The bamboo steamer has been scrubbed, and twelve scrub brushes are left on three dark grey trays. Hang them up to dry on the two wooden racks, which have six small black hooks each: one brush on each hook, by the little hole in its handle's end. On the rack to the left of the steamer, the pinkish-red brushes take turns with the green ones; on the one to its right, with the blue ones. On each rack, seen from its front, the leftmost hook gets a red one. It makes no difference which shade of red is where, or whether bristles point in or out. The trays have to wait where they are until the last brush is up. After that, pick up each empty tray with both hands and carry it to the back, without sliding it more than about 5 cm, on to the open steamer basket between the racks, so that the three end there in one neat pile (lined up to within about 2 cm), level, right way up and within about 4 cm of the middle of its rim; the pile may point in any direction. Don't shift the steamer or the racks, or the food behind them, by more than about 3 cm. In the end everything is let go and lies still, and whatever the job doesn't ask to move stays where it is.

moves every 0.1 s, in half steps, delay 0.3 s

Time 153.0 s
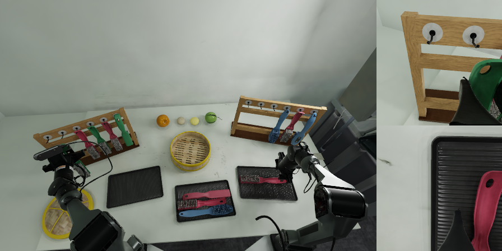C552 R607716345506600506498506400046 L370663352455530584588500547028

R493506479487502500500 L503488505503506502490
R495506481489500501500 L505488504
R495506481490498500500 L503490502
R495506481490498500500 L503490502
R495506483492498501500 L503490502
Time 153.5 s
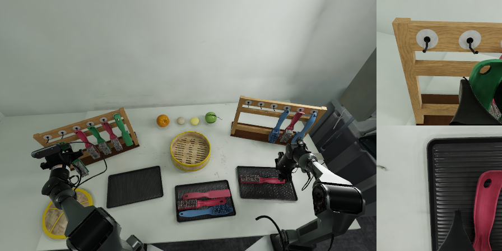C552 R607716345507600502494502400046 L369663354460529587591501542028

R495504486494500501500 L502490501
R496504492 L502492501
R498502493 L500494500
hold
hold
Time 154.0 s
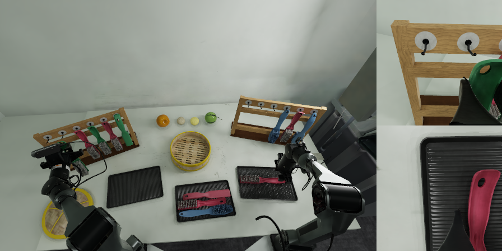C552 R606717343507600499495499400046 L369662354460528587591501541028

hold
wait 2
L496500505
L491502508
L491504508
L491510511
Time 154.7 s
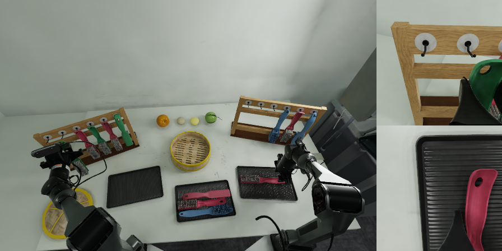C552 R606717342507600498495498400046 L369662355460528588591501541028

L492512514
L492512514
L493514515
L492514517
L492514514
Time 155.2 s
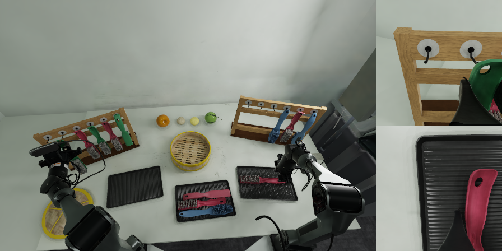C552 R606717342507600498495498400046 L368661356460526588591501541028

L494514508
L496514505
L496512502
L496514502
L496514502
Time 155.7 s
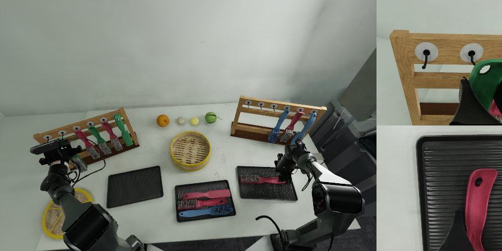C552 R606717342507600498495498400046 L367661358460526588591500541028

L498510503
L499506502
hold
hold
hold
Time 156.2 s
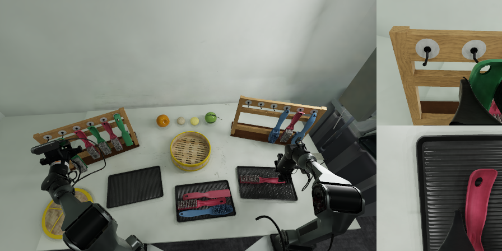C552 R606717342507600498495498400046 L367663358460528587591501541028

R498506499503500500500 L502502501
R498512499506498499500 L502506504
R500512500508498499500 L502506504498500499490
R499512504510498500500 L499506507
R499512504508498499500 L495502509
R499512504508498499500 L494500511
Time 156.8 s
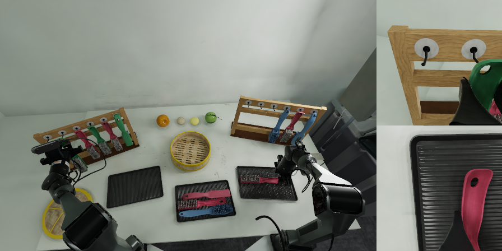C552 R606718340507600498495498400046 L367663359460528587591501541028

R499514504508498499500 L496502512
R501514506511500499500 L496506512
R501512506510500497500 L497508510
R501512508506498499500 L495508509
R503514512501498498500 L495508509
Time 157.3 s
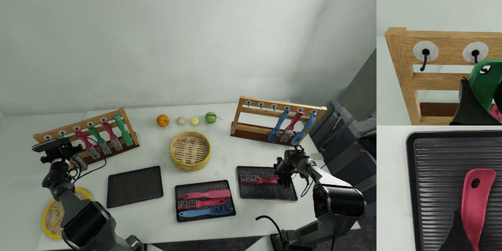C552 R606721340507600502495503400046 L366664361460528587591501541028

R503514512 L497506508
R501518511496498499500 L497506508
R501520511 L495508509
R501518511496498499500 L495508509
R503518510 L498504506
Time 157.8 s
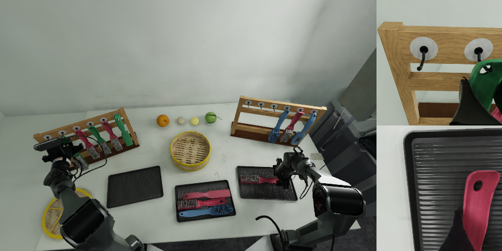C552 R606723340507600503494503400046 L365666363460529587591500541028

R501518511496498499500
R501516511
R501510508497498500500
R501506506
R502504507498498499466
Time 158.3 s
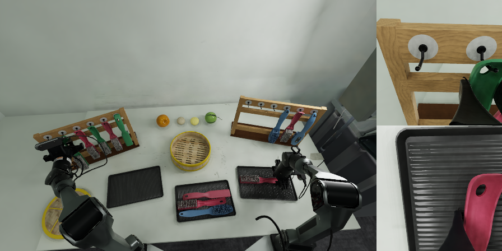C552 R606727340507600499494499400046 L365667364460529587591500541028

R501504508500498500466
R501504508500498500479
R502504507500498500485
R501504506500498500485
R501504506500498500485
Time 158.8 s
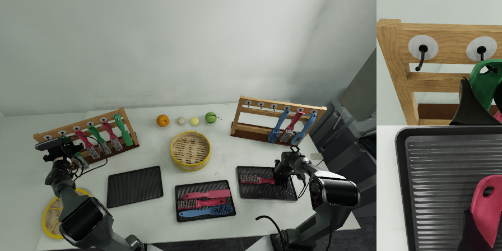C552 R606727340507600498494499400027 L365667364460529587591500541028

R499502504
hold
hold
hold
R500500500
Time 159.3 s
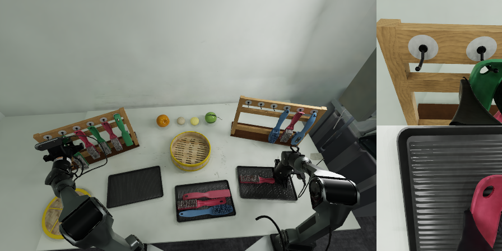C552 R606727340507600498495498400027 L365667364460529587591500541028

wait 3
R500492500 L500500500500500500514
R500482500 L500500500500500500511
R500462500 L505500491500500500507
R500444500 L508500481
R497434500516492502490 L518502458
R496434502529486505490 L527500440
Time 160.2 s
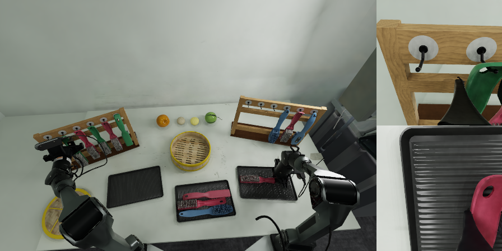C552 R606726341507600498495498400027 L365667364460529587591500542038

R494438508539480505490 L522500449
R493442512543476503490 L516500470
R492444519546474500490 L511502483
R493444522545474497490 L510506485
R492444524545474494490 L510504485498500499500
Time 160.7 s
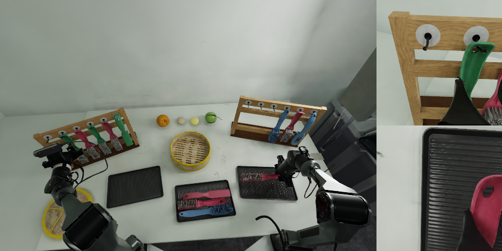C552 R605715342504599515507515401027 L368666356459528587591500542038

R492444527545474492490 L510504485
R491444528543474488490 L508504486
R492442529542474485490 L508506486
R491440531542474485490 L508506486497498500500
R491440531542474482490 L508504486
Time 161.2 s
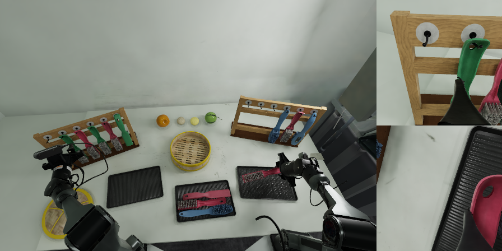C552 R603706347502590543527541413027 L369666355459528587591500542038

R490440533542474479490 L507504485
R490438533541474476490 L505506484
R487436536541476474490 L505506484
R487436536539476472490 L505506484
R488436539539478470490 L505506484498498499500
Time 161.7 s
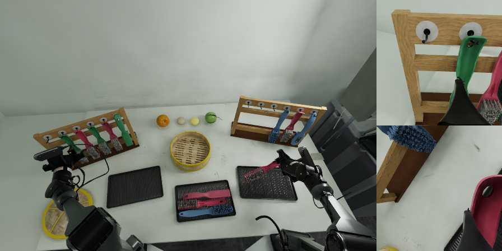C552 R602697353502576565548556433027 L370665353459528587590500543038

R488434539537478468490 L508506483
R489432540537480466490 L508506483
R489432540536482464490 L507506485
R491432541535484461490 L507506485498498499500
R490434543532486459490 L508504486
